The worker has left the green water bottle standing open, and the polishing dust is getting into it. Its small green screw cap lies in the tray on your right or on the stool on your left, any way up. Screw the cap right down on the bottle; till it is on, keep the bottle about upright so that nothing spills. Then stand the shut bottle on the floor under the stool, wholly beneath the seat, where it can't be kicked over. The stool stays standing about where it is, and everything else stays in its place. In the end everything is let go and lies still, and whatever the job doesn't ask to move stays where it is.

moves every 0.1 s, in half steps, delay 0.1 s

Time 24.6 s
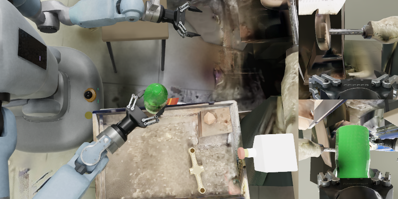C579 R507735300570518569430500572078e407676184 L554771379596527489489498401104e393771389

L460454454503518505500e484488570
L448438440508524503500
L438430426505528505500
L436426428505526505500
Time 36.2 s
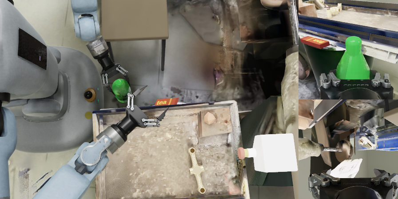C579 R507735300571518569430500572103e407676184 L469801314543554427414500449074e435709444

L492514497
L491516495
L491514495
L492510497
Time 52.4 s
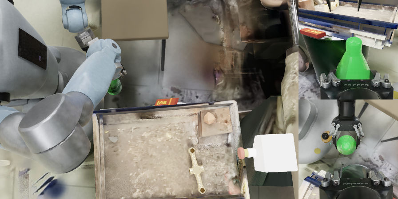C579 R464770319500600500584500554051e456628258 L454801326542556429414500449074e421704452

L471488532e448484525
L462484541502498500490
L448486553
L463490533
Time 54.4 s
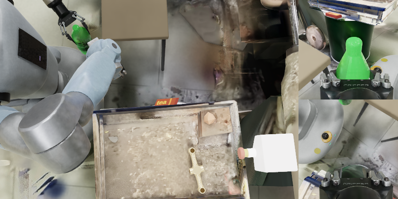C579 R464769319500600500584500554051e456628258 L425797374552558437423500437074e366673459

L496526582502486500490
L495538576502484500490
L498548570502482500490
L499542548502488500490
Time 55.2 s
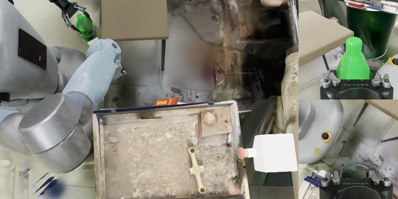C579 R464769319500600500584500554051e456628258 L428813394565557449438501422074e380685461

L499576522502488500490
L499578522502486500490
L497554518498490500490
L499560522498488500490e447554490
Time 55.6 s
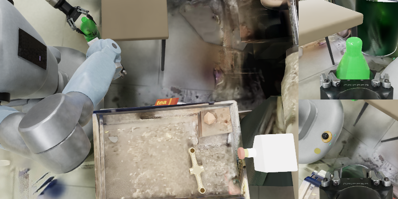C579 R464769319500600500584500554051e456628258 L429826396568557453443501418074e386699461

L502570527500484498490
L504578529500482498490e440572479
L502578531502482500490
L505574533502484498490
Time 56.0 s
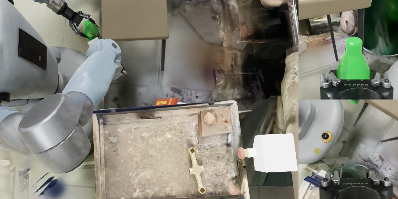C579 R464769319500600500584500554051e456628258 L430839399573556460452500412074e376711457

L508574527502484498490e444568466
L504552527502488500490
L506552527502490500490
L518562529502486498490
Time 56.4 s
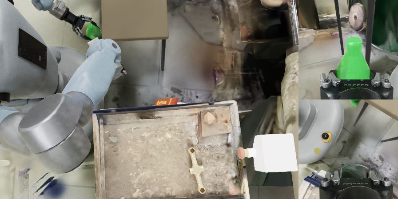C579 R464769319500600500584500554051e456628258 L431851402576555466458500409074e368723451

L519570525502484498490
L529564526502488498490e467562451
L544558529502488498490e475558452
L540544530502488498490
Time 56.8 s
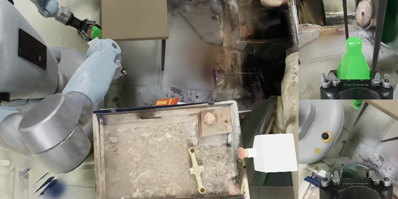C579 R464769319500600500584500554051e456628258 L437864404579554472466500406074e364734443

L549530523502494498490
L566524520
L566514518e499526476
L566510518e495526475
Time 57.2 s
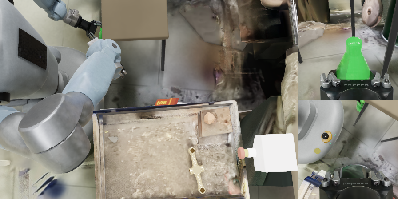C579 R464769319500600500584500554051e456628258 L447869405580554473468501405074e365741438

L564512517
L572510516
L575508515
L563512513e516528476
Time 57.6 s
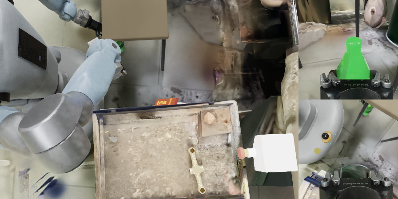C579 R464769319500600500584500554051e456628258 L459871406580554474468501405074e367746434

L551512513e510526475
L536506515
L528508516
L523512511
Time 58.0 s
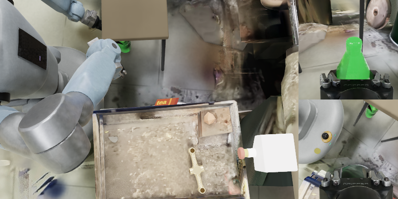C579 R464769319500600500584500554051e456628258 L466874407580554474468501405074e369750430

L523512507
L519510509
L513508510e498514484
L509510509e495514479
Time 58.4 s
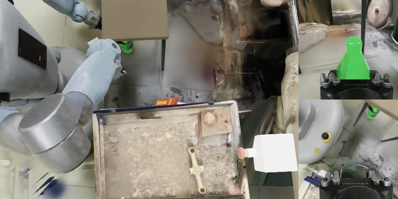C579 R464769319500600500584500554051e456628258 L469876406580554473468501405074e371753428

L506512513
L500512512
L505506509
L505508509
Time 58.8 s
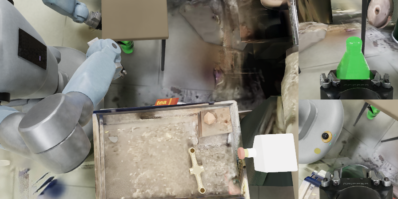C579 R464769319500600500584500554051e456628258 L470878407580554474468501405074e371755425

L501508510
L498506512
L496506512
L496506512
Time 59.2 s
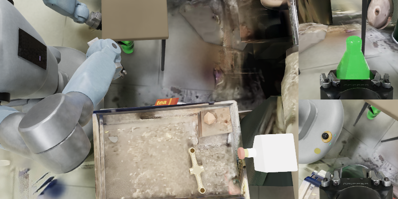C579 R464769319500600500584500554051e456628258 L471878407581553474468501405074e372756424

L496506512
L496506512
L497506510
L495506509
L495506509
L495506509
L495506509
L495506507
L495506507
L495506507
L495506507
L495506507
L495506507
L493506507502498502531
L493506507502498502531
L493504503500498502527
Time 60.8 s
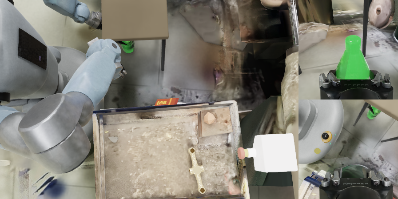C579 R464769319500600500584500554051e456628258 L470879408580554475470502405094e372756424

L501498496498500498510
L503496496
L502498498
L505496497
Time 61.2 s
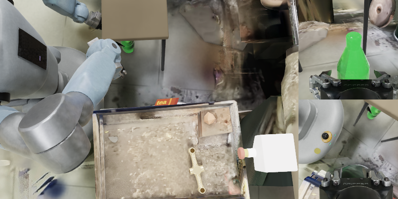C579 R464769319500600500584500554051e456628258 L470879408580554475470501405103e372756424

L504496499
L492496501
L481496505
L453494516
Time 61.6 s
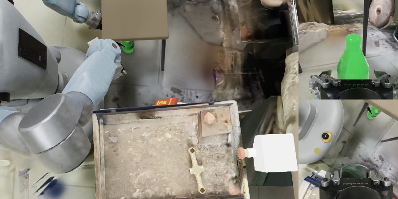C579 R464769319500600500584500554051e456628258 L469878408581553475469501405103e370755425

L436490521
L424488523
L424486519e443476506
L433488519e446480498
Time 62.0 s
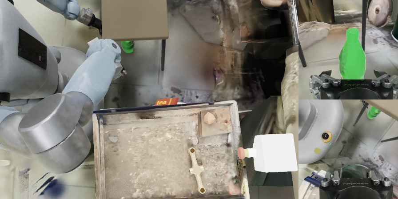C579 R464769319500600500584500554051e456628258 L456875412581553475469502405103e363750428

L430474520
L428460520
L437452519
L452448511e445448518
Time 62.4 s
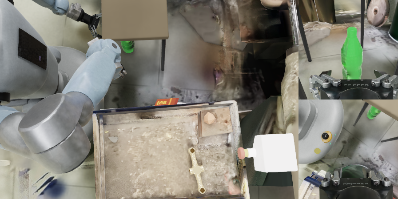C579 R464769319500600500584500554051e456628258 L443869417581554475470502405103e354743431

L473456502e453462505
L482470501
L492484499
L496494499
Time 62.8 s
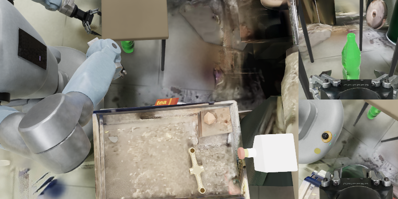C579 R464769319500600500584500554051e456628258 L439862418581553475470501405103e348738433

hold
hold
hold
hold
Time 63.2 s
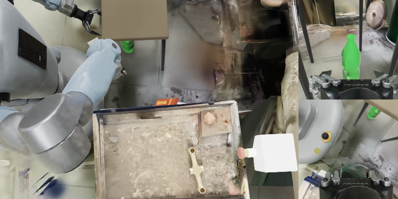C579 R464769319500600500584500554051e456628258 L439862417581553475470501405103e347737433

hold
hold
hold
hold
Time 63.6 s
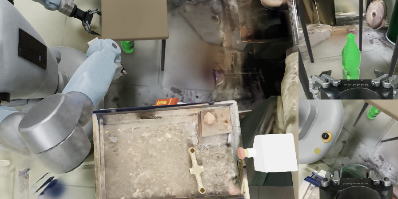C579 R464769319500600500584500554051e456628258 L439862417581553475470501405103e347737433

hold
hold
hold
hold
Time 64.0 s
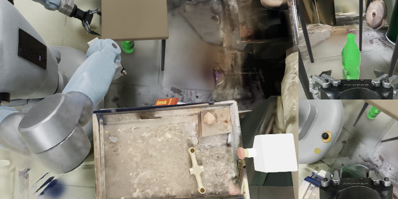C579 R464769319500600500584500554051e456628258 L439862417581553475470501405103e347737433

hold
hold
hold
hold
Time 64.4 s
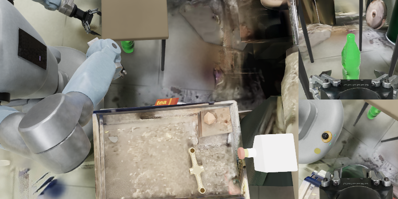C579 R464769319500600500584500554051e456628258 L439862417581553475470501405103e347737433

done
